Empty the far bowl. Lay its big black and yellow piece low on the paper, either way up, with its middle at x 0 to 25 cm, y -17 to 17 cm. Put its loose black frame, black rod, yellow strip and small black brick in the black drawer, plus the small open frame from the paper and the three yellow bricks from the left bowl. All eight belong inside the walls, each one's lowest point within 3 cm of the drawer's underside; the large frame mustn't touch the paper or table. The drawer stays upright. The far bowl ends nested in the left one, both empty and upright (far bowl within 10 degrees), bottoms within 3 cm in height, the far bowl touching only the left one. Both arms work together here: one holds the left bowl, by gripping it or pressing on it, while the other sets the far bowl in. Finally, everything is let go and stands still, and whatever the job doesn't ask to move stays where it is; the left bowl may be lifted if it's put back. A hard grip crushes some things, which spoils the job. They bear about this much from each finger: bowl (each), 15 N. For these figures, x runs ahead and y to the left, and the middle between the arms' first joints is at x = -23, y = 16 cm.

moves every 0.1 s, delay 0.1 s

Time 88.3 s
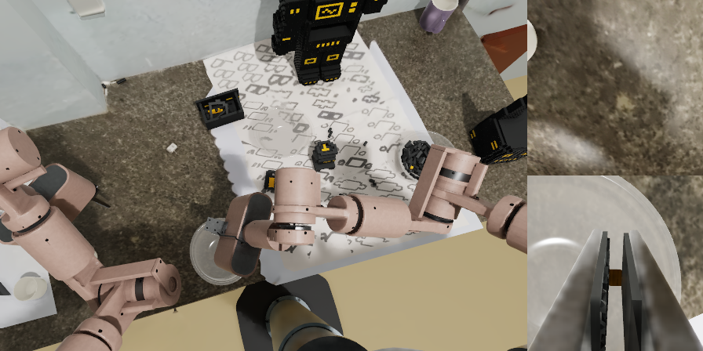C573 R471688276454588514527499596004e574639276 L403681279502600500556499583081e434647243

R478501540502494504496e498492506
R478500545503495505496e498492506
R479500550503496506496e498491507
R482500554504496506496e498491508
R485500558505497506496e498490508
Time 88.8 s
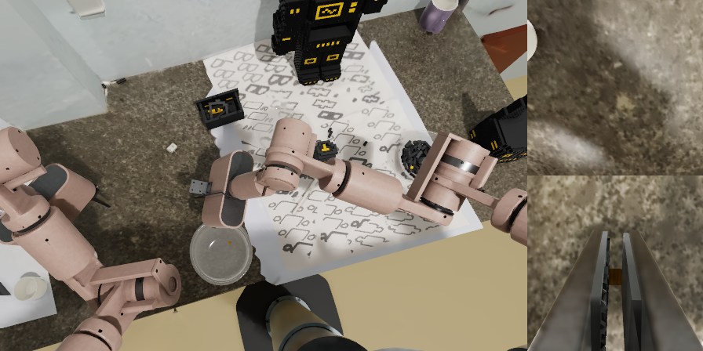C573 R460689298446583513515495599004e573636279 L403681279502600500556499583081e434647243

R488500560506498506496e499490508
R492500561507498506496e499490508
R497500561508499506496e500491508
R502501560508501505496e501492507
R506502557508502504496e500491507
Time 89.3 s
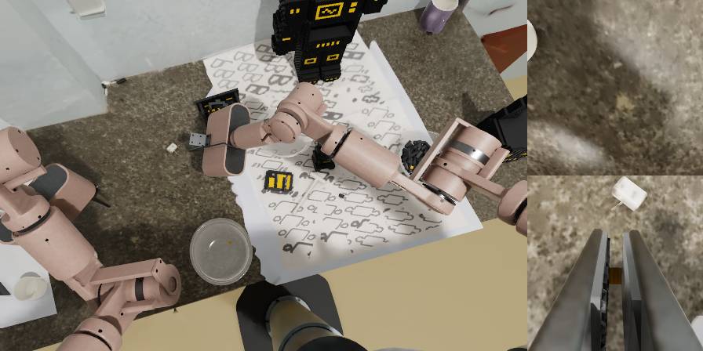C573 R456689329437575521511482598004e572631283 L403681279502600500556499583081e434647243

R509503552508502503496e500492507
R511504548508502502496e500492506
R512504542507502501496e500493505
R512503535506502501496e500494504
R511503527505502501496e501496504
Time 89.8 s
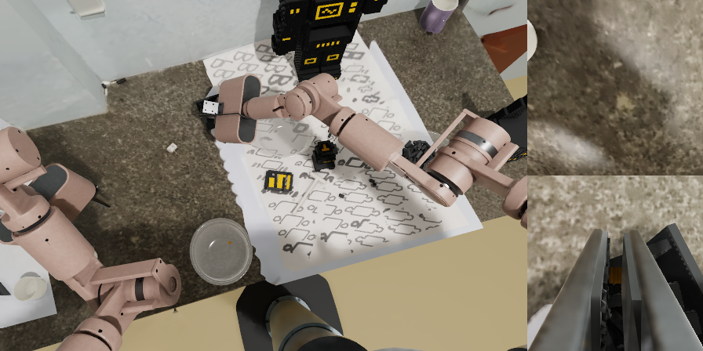C573 R461691353435568532513468594004e572627285 L403681279502600500556499583081e434647243

R509502520503502500496e501496503
R505501512e499497502
R501500505e500499501
hold
hold
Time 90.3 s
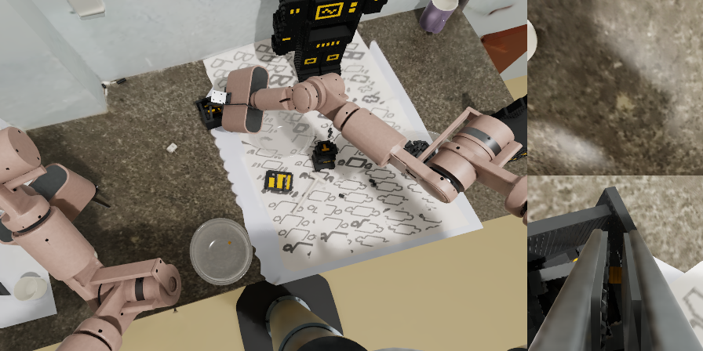C573 R464692361435567536515465592004e572625286 L403681279502600500556499583081e434647243

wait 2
R500504500
R501509500
R500508499501500500496
R500507499
R500508500
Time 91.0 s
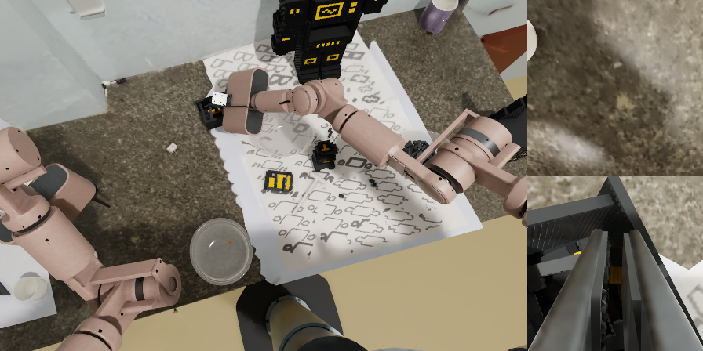C573 R465695361435567537515464592004e571625286 L403681279502600500556499583081e434647243

R499506500
R499505499
R500504500
R500502500499501500515
R500501500499501500515
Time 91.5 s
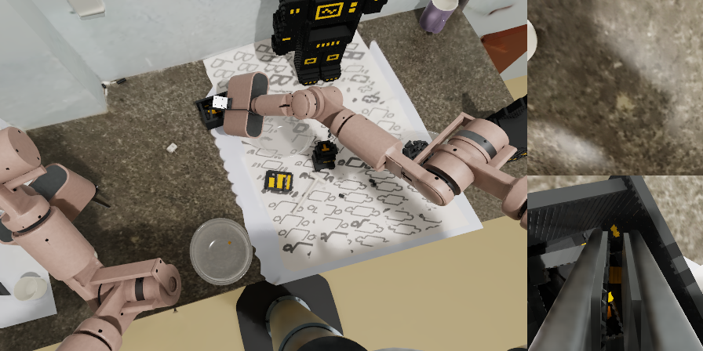C573 R465698361436567537515463592007e570624285 L403681279502600500556499583081e434647243

R499500500500500500508
hold
hold
hold
R500496500
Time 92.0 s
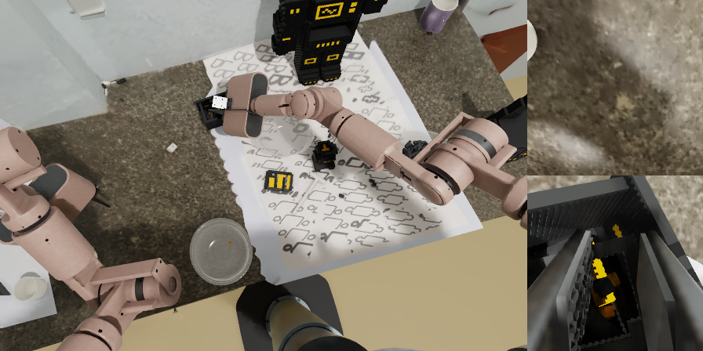C573 R464698361436567537515464592018e569624285 L403681279502600500556499583081e434647243

R500492500
R500490500
R501490500
R501490501
R501491501
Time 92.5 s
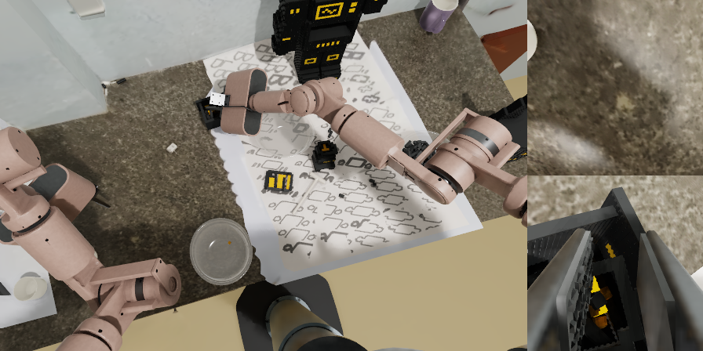C573 R464693361435567537516464592018e571625286 L403681279502600500556499583081e434647243

R501494501
R500498500
hold
hold
hold
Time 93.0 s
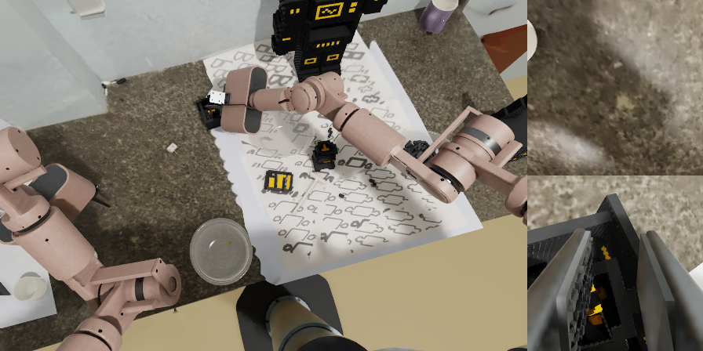C573 R464692361435567537515464592018e572625287 L403681279502600500556499583081e434647243

R497497496500499500500e500500500
R488489481498495500500e500498501
R478479458496490500500e501496502
R473474435495485498500e502495503
R476477411495480494500e501493504
R488486392493477490500e501491505
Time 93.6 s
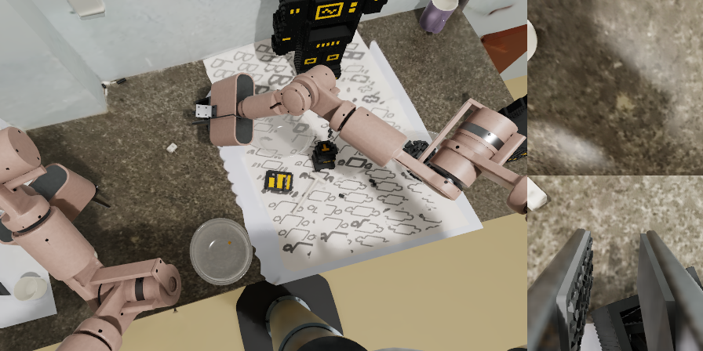C573 R456684340432570522500470596018e573624288 L403681279502600500556499583081e434647243

R507499381493475486500e502490506
R529512382494475482500e503490506
R548521394495477479500e502490506
R558523414497481479500e502491505
R554520439499485482500e502493504
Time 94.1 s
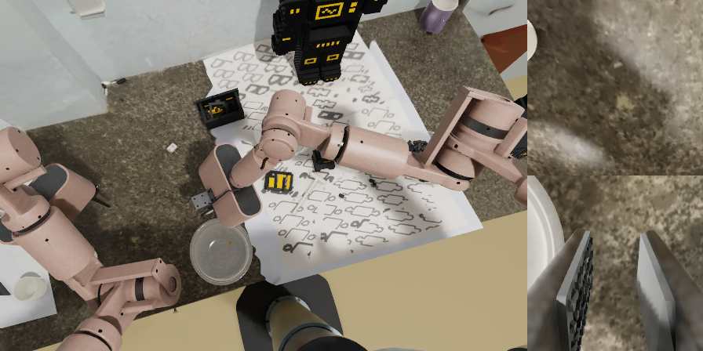C573 R467687283454588487456490589018e574620290 L403681279502600500556499583081e434647243

R536513465500491489500e501495503
R515505487500497496500e501498501
R503501498
hold
hold
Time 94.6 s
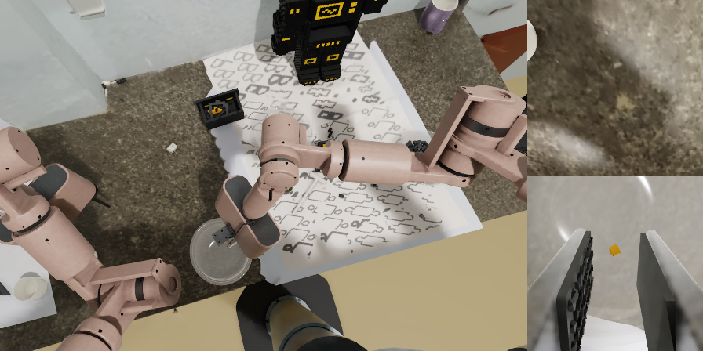C573 R479692270468593482445498584018e574618291 L403681279502600500556499583081e434647243

hold
R498510499e498504496
R494528498500499500500e495513490
R494534497e494515488
R497519496e496509492
R499505498
hold
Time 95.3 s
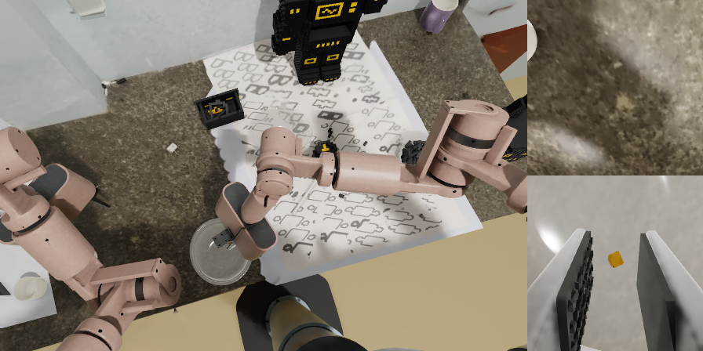C573 R477702269469593482445498584018e573622288 L403681279502600500556499583081e434647243

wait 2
R498503499
R496507498500502500500
R496509498
R498509498
R498507499
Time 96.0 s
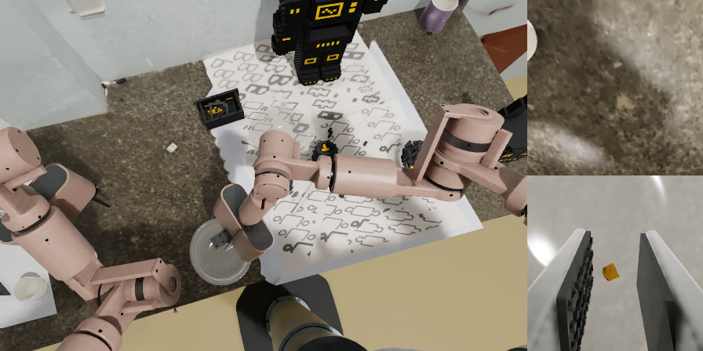C573 R476704269468593482447498585018e572623287 L403681279502600500556499583081e434647243

R499507499
R499504499
hold
R500501500500500500493
R500501500500500500493e502506497
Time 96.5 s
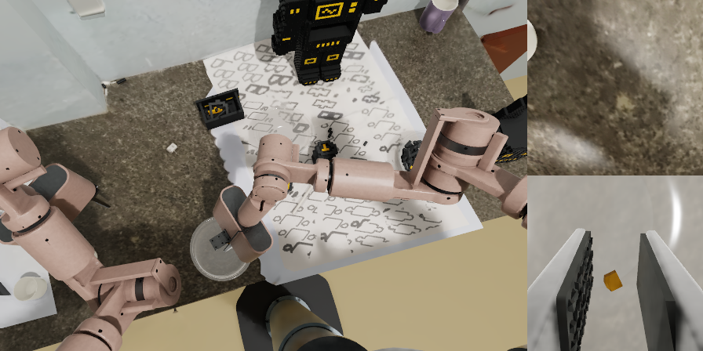C573 R475706268468593482447498585017e572624286 L403681279502600500556499583081e434647243

Re502507497
hold
hold
hold
R500500500500500500487
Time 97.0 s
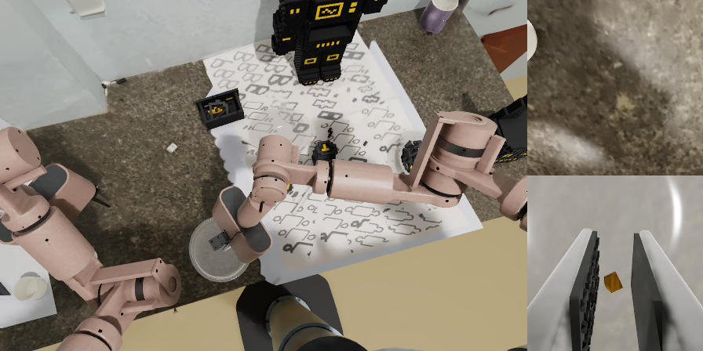C573 R475706268468593482446497584013e571626285 L403681279502600500556499583081e434647243

R500500500500500500487
R500500500500500500495
R500500500500500500495
R500500500500500500495
R500497500
R500494500
R501491501
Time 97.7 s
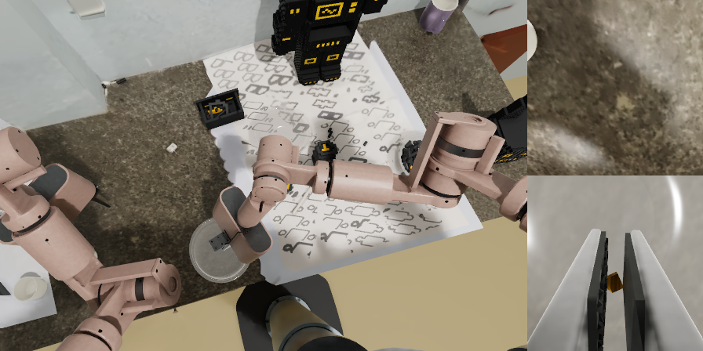C573 R475706268468593482446498584006e571626285 L403681279502600500556499583081e434647243

R502489502
R503487502
R503487502
R503487502
R502487503
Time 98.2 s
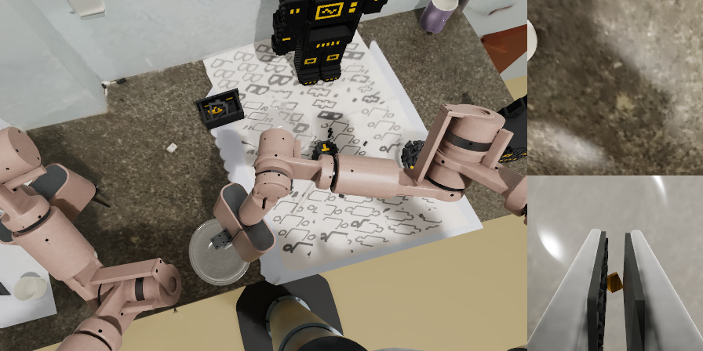C573 R476701269468593482446498584006e572624287 L403681279502600500556499583081e434647243

R502487503
R503487502
R503488502
R502488503
R502487502
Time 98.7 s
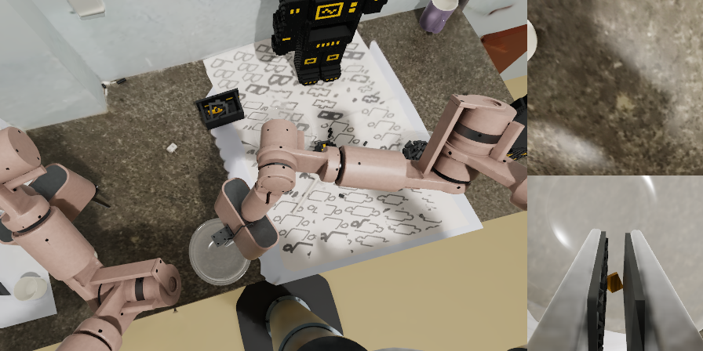C573 R478694270468593482446498584006e574621289 L403681279502600500556499583081e434647243

R503487502
R502492502
R500497501
hold
hold
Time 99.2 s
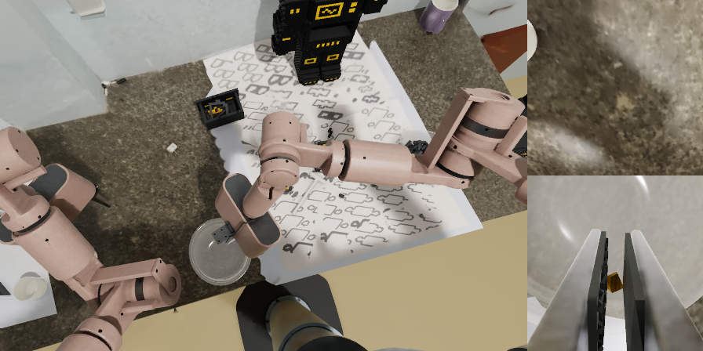C573 R479690270468593482446497584006e574619291 L403681279502600500556499583081e434647243

R493498507500504502495e501501500
R476494525499514506495e500504498
R457488551497526511495e498506496
R448485578495537515495e497508495
R452485599494544517495e497509494
R466490613493547518495e497510493
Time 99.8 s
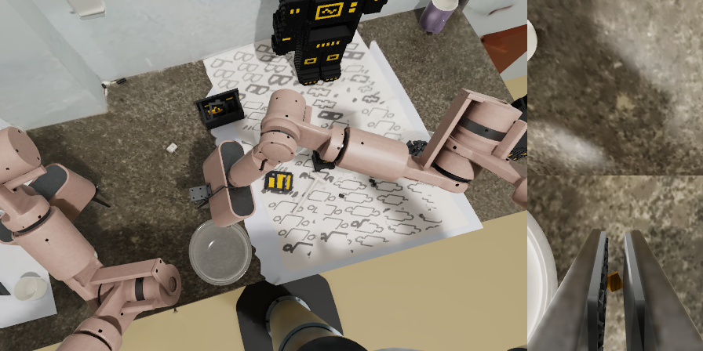C573 R461684295447585497487496599006e573621289 L403681279502600500556499583081e434647243

R486500616492547517495e497510493
R505511610491544515495e497509493
R519519594491539512495e497508494
R525524572492532510495e498507495
R523523549495523507495e499506497
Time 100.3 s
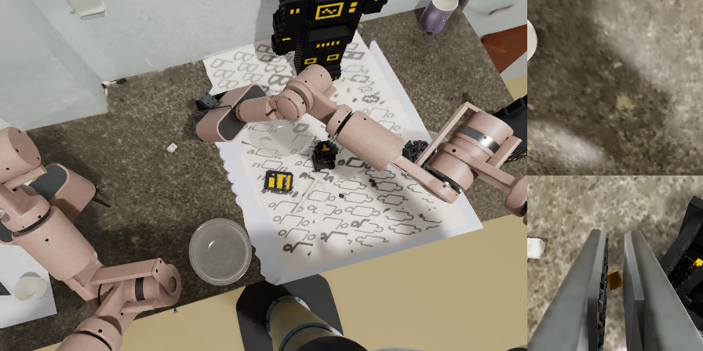C573 R460687349438571533560516578006e572625286 L403681279502600500556499583081e434647243

R516516528497514504495e499503498
R507507510499505501495e499501499
R501501502
hold
hold
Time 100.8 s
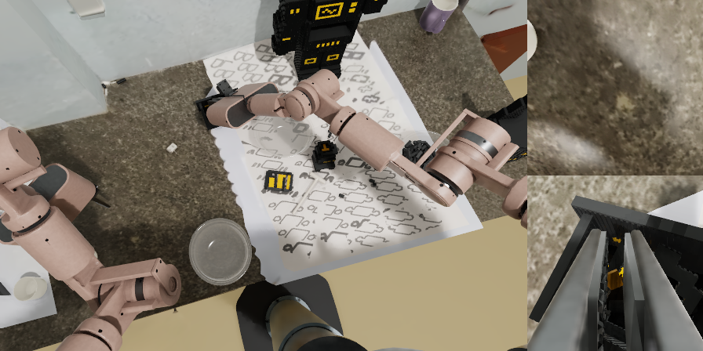C573 R465693360441569541572523566006e572627285 L403681279502600500556499583081e434647243

hold
hold
R500506500 L500499500500500500460
R500511499499499500495 L500499500500500500460
R500513499 L500499500500500500461
R500512500 L500499500500500500475
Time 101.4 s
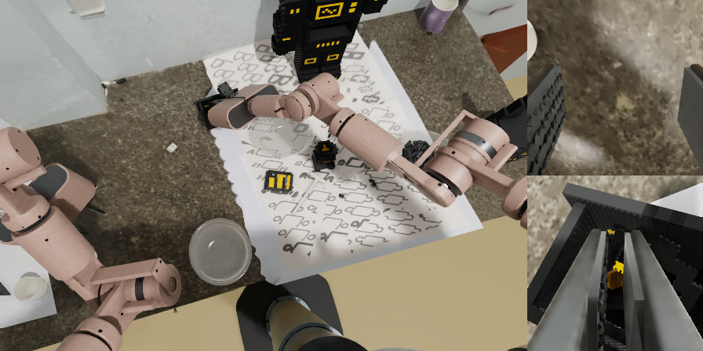C573 R466696360441570540571522566006e571626285 L403681279502600501556499583040e434647243

R499509500 L500498500500500500489
R499506499
R500502499500501500514
R500500500500500500511 L500499500
R500496500 L500498500
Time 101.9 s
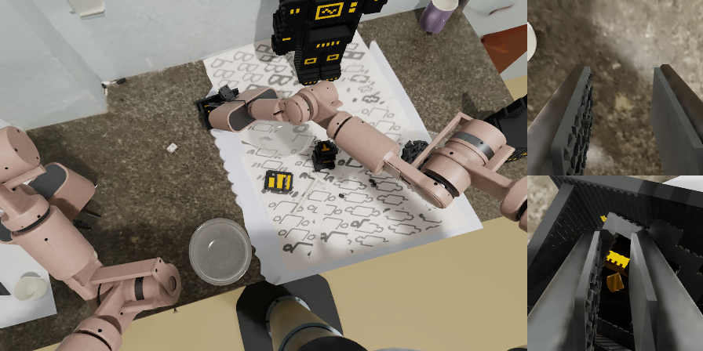C573 R465699360441570541572523566014e569625284 L403681280502600501556498583023e434647243

R500492500
R500492500
R501493501 L500499500
R500493501
R500493501
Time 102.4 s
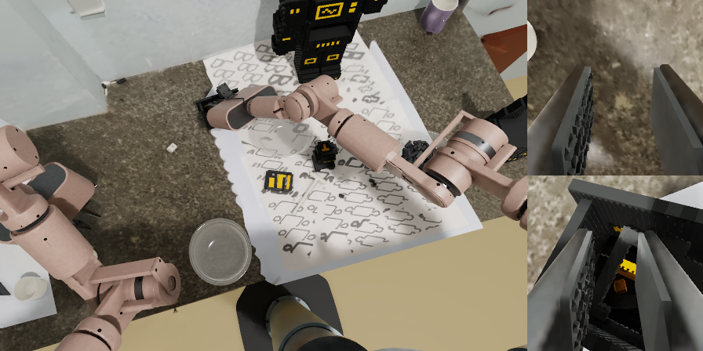C573 R465695359440570540571523566017e570626285 L403680280502600501556498583023e434646243

R500494500 L500499500
R501495500500500500507
R500495500500500500507 Le495501499
R500496500 L500499500e495502499
R500496500
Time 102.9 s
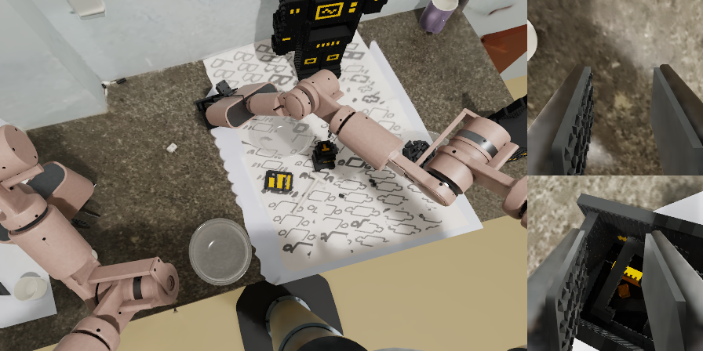C573 R465692359440570540571523566022e571626285 L402679280502600501556498583023e434646243

R501496501
R501496500
R500497500
R500498500e502495504
R500498500e502495504 L500499500
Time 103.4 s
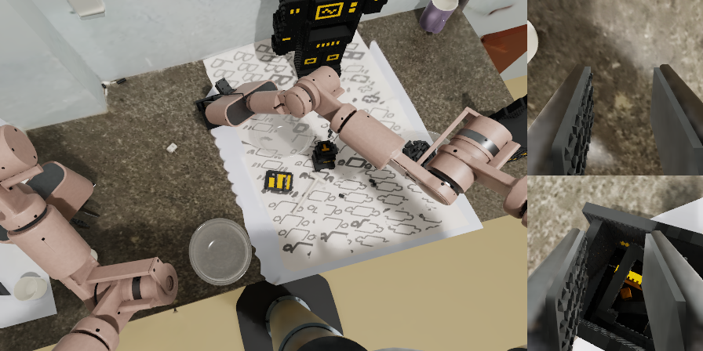C573 R465690359440569540571523566022e572626286 L402679280502600501556498583023e433646243

R501497501
R500497501
hold
R500498500
R500497500
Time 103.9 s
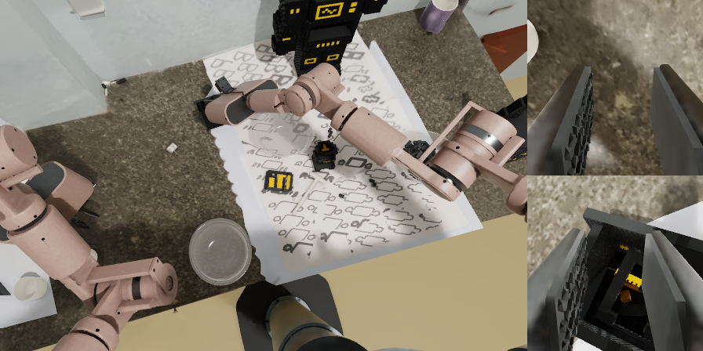C573 R465690360440569540571523566022e573625287 L402679280502600501556498583023e433646243

R500497500
R500497500
R500497500
R500498501
hold
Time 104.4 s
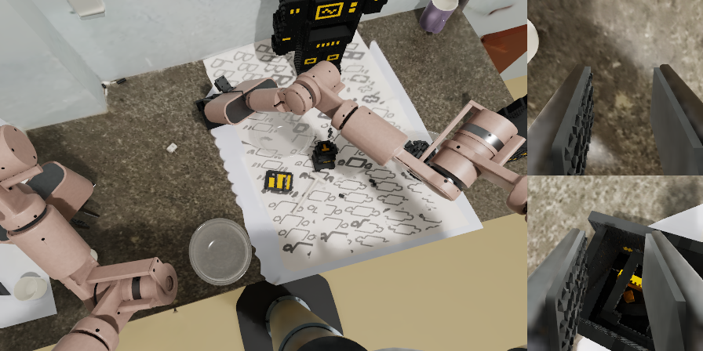C573 R465688359440569540571523566022e573625287 L402679280502600501556498583023e433646243

hold
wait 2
R502499501e502501501
R506499503499501501500e507501504
R512499507497502502500e512501508
R519498510496503502500e517500512
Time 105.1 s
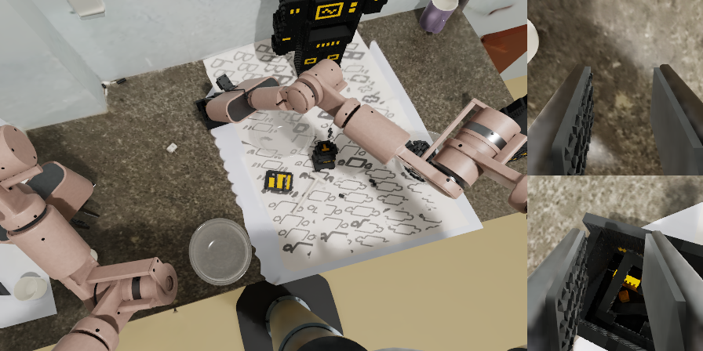C573 R466688360440569540572525565022e575625289 L402679280502600501556498583023e433646243

R524497512494503502500e523499515
R529498512493503502500e528497518
R534498511492503502500e534496519
R539499508491503502500e538495520
R543500503489503502500e542494519
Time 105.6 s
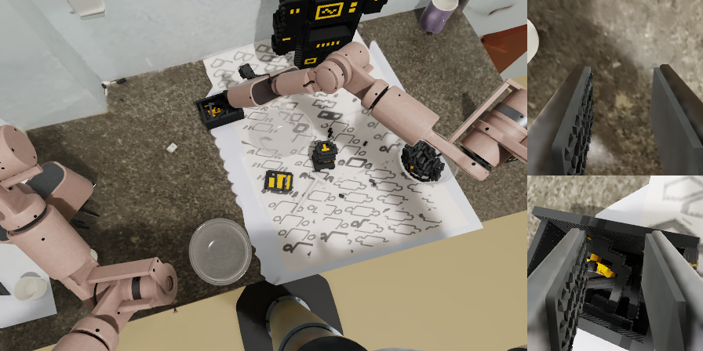C573 R479686365438571534573536557022e589624296 L402679280502600501556498583023e433646243

R547503499487503501500e545492518
R550504494486503501500e546489516
R551504489485504500500e547488514
R553505485484504499500e546487511
R553504482483503499500e545486509
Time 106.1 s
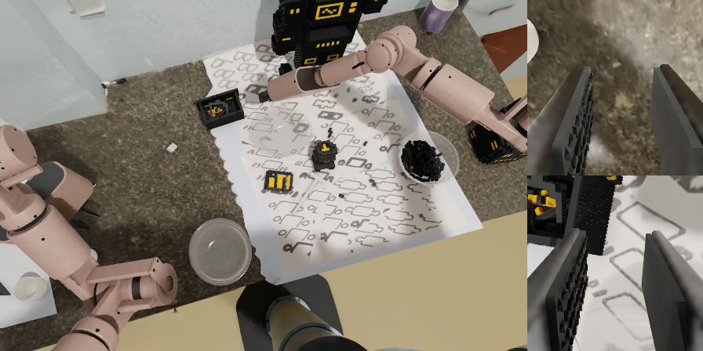C573 R503688360438576518575551541022e611619304 L402679280502600501556498583023e433646243

R552504479483504500500e544486506
R549503478483505500500e542486504
R545502478485504499500e537487502
R538500480486504499500e531488500
R531499483489504499500e525490499
